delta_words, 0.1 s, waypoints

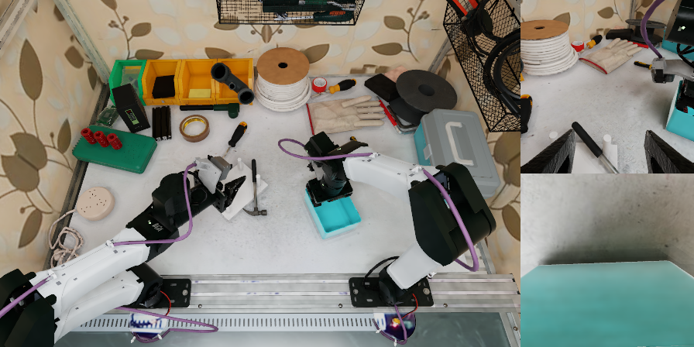R 157 809 368, -2 100 9, 95 -1 31, 61. L -85 661 367, 68 25 69, 72 -3 -70, 47. Camera 840, -3 87 49, 100 4 0

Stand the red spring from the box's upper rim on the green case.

R left 2 down 2 close 1 L right 45 up 25 away 15 tipaway 7 cw 5 tipright 4 open 1
